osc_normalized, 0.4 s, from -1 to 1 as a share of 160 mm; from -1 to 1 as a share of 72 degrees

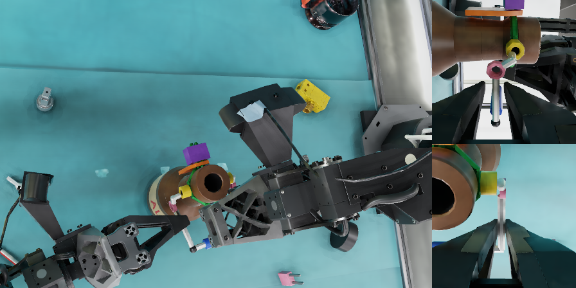R -79 -65 140, 1 -3 -100, 27 -96 4, 4. L -87 19 131, 36 -93 4, 0 4 100, 15. Camera -114 199 696, 19 -38 -90, -9 -92 37

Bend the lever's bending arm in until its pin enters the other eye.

[0.000, 0.000, 0.000, 0.000, 0.000, 0.000, 1.00, 0.000, 0.005, -0.003, 0.001, 0.000, 0.006, 1.00]
